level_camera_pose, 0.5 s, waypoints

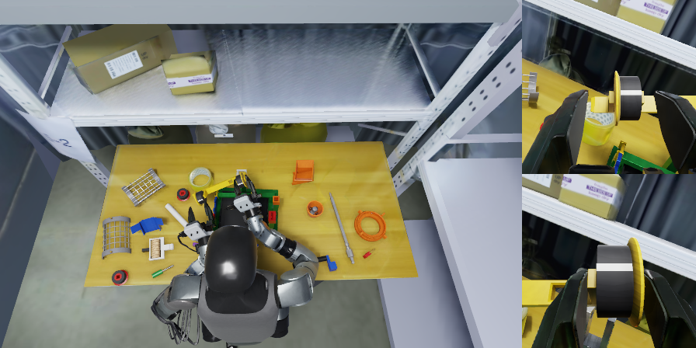R -48 882 437, -34 -21 92, 90 -34 26, 34. L -189 914 350, -28 -9 95, 92 -32 24, 49. Camera 1116, 2 89 46, 100 -2 0
R488720359466479592590466526034 L453728338472491595592468524049

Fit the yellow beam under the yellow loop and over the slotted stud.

R487718359466476591591467526000 L455731340472491595591467524048
